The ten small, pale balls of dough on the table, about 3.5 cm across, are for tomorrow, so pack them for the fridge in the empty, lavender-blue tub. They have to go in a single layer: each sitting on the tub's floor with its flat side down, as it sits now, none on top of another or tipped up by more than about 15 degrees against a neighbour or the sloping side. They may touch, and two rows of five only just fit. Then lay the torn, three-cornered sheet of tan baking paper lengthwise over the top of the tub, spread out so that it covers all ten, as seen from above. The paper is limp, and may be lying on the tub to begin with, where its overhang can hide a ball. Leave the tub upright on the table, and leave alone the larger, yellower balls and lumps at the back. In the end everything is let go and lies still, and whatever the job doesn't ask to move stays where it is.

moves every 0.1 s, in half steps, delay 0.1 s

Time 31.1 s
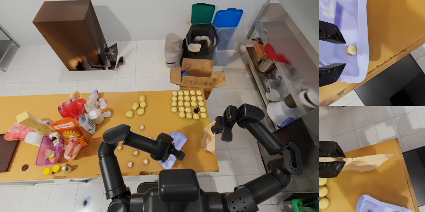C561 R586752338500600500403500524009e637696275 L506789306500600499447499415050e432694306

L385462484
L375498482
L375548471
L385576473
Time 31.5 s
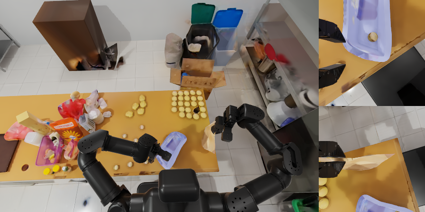C561 R586752338500600500403500524009e637696275 L484784304501600501446502416053e411686294

L414572473
L443552479
L475526491
L491508494
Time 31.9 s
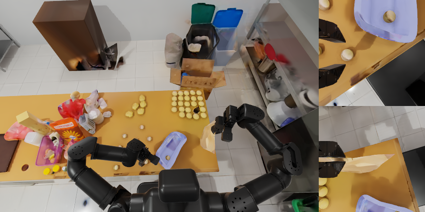C561 R586752338500600500403500524009e637696275 L469795300500600500446500416053e399689285

hold
hold
hold
hold
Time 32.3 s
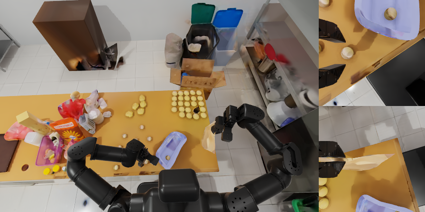C561 R586752338500600500403500524009e637696275 L468796300500600500446500416053e399689285

hold
hold
hold
hold
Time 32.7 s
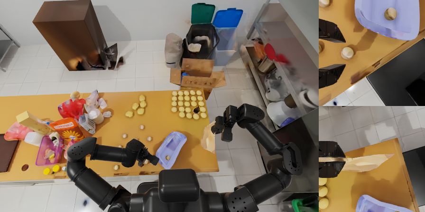C561 R586752338500600500403500524009e637696275 L468796300500600500446500416053e399689284

hold
hold
hold
L500518500
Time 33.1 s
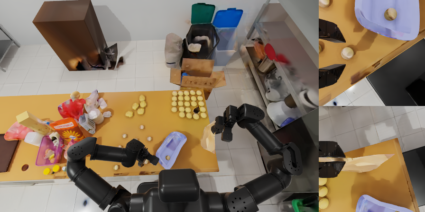C561 R586752338500600500403500524009e637696275 L468796300500600500446500416053e399690285

L500534500
L499546496
L499548496
L499538496
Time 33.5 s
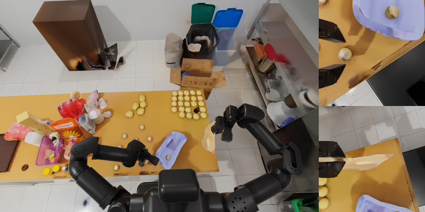C561 R586752338500600500403500524009e637696275 L469802301501600501446501416053e400692286

L497528493
L499518496500500502468
L499512496498500502468
L500506498498500500475
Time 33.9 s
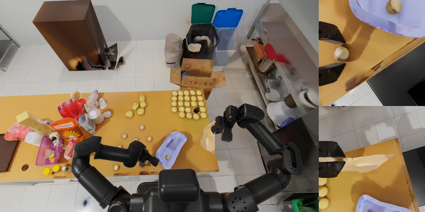C561 R586752338500600500403500524009e637696275 L468806300500600500447500415039e401695288

L500502498500500500490
L498502498500500500494
L498502498500500500494
L498502498500500500494
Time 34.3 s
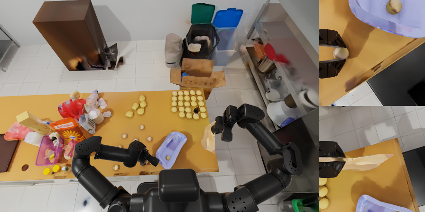C561 R586752338500600500403500524009e637696275 L468807300500600500447501415027e401695288

L498502498500500500504
hold
hold
hold
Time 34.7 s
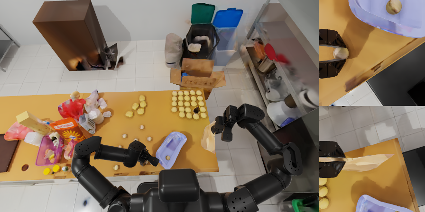C561 R586752338500600500403500524009e637696275 L468807300501600501447501415027e401695288

hold
hold
hold
L500484498
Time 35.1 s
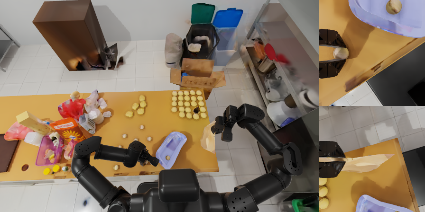C561 R586752338500600500403500524009e637696275 L468807300501600501447501415027e401695287

L500466498
L506424503
L510392510
L542404527
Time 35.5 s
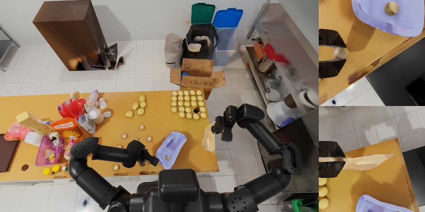C561 R586752338500600500403500524009e637696275 L468798299500600498447498415027e400692286

L566432537
L601464548
L621486556
L628494556
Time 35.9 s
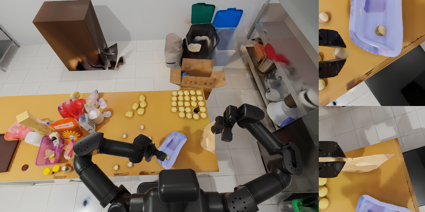C561 R586752338500600500403500524009e637696275 L482787305500600500447499415027e409687293

L621496550500502498500
L587496535
L557496523
L524496511
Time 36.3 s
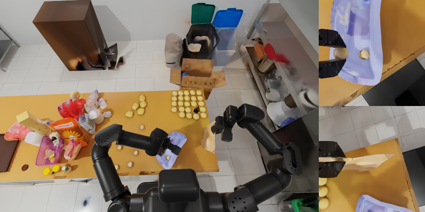C561 R586752338500600500403500524009e637696275 L502786314500600500446500416027e427690304

L511496504
L504496501
L504496499
L504496499
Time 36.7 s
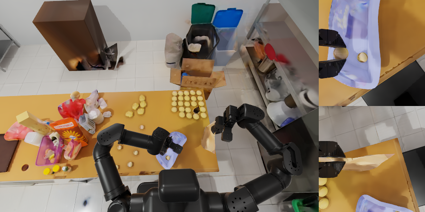C561 R586752338500600500403500524009e637696275 L504786315500600500446500416027e429691305

L504496499
hold
hold
hold
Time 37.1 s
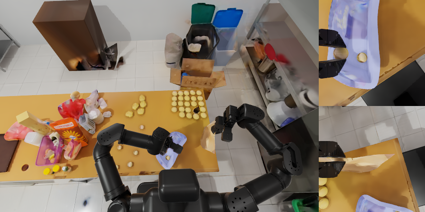C561 R586752338500600500403500524009e637696275 L504786315500600500446500416027e430691305

hold
hold
hold
hold
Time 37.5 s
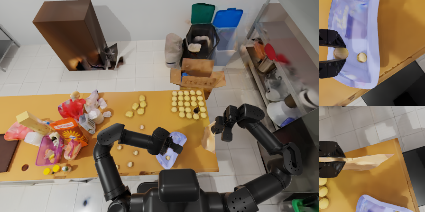C561 R586752338500600500403500524009e637696275 L504786315500600500446500416027e430691305

hold
hold
hold
L500516502
